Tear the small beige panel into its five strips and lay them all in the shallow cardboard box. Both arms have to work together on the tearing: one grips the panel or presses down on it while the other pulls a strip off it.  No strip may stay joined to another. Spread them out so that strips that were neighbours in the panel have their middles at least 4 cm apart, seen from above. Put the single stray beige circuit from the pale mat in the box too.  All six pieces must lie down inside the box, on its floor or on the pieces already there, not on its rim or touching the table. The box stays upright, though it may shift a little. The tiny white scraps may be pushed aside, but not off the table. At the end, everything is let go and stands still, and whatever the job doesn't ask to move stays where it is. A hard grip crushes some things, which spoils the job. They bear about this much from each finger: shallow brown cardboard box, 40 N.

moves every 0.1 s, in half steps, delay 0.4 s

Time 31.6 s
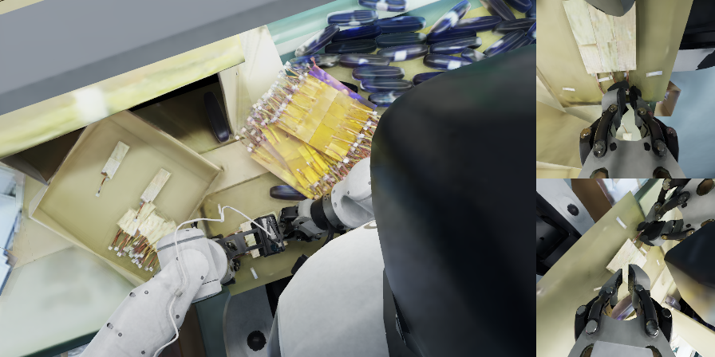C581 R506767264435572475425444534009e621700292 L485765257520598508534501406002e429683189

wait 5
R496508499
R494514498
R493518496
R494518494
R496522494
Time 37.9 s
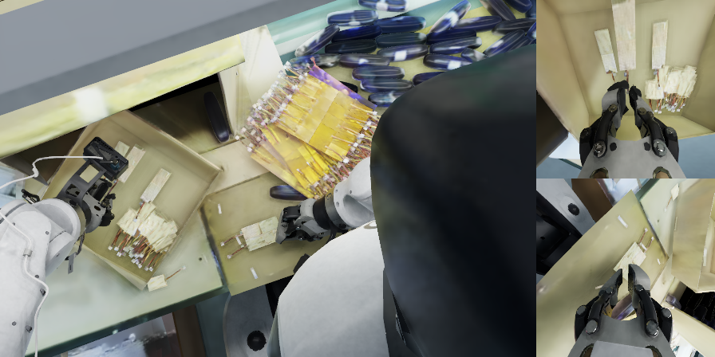C581 R507767265435572475425444534009e622700292 L426749286514592537582511443002e416658191

L501500503502500501511
L499474497500500500507
L499448496
L496462499
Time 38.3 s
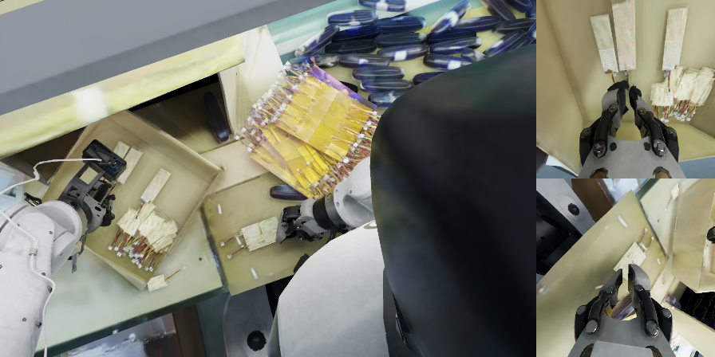C581 R507767265435572475425444534009e622700292 L425755286514591538583510445004e418663191

L500490500
L501504496
L501504496
L501504498
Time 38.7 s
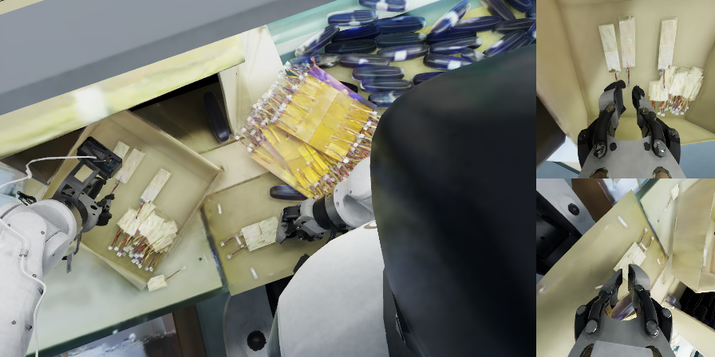C581 R507767265435572475425444534009e622700292 L425748286514591539583510445012e417660190

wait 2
L513482492497502501500
L525462483495506502500
L540456476495512502500
L550462472495512502500
L555468470495512502500
L558480471495512502500
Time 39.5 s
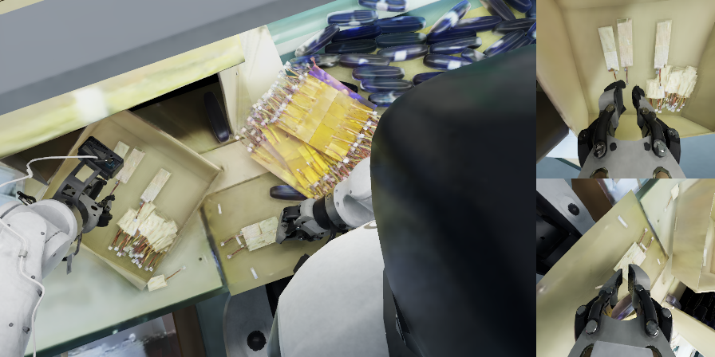C581 R507767265435572475425444534009e622700292 L427745284514592536582510444012e416655190

L563492469493514502500
L568498468494514500500
L541500478496508501500
L543500479496506501500
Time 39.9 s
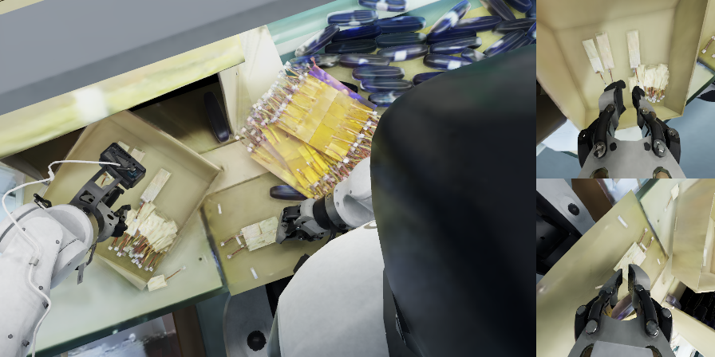C581 R507767265435572475425444534009e622700292 L438738279515594532577509437012e415646189

L556500473495508502500
L572500468494512500500
L545500479496508499500
L544500481498508499500
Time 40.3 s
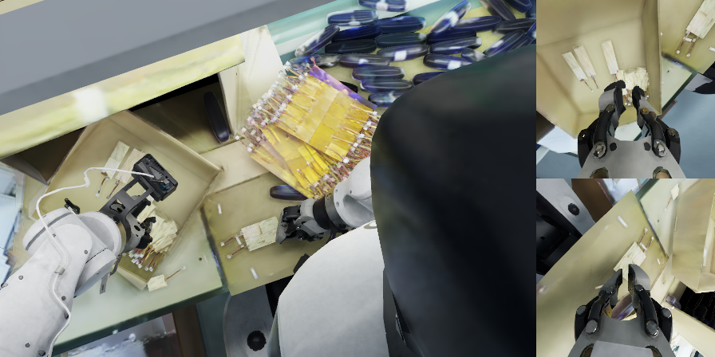C581 R507767265435572475425444534009e622700292 L448738274516595528573508432012e415646189

L556502473496510501500
L574500468494512500500
L546500482496506499500e508538494
L546510484497508497500
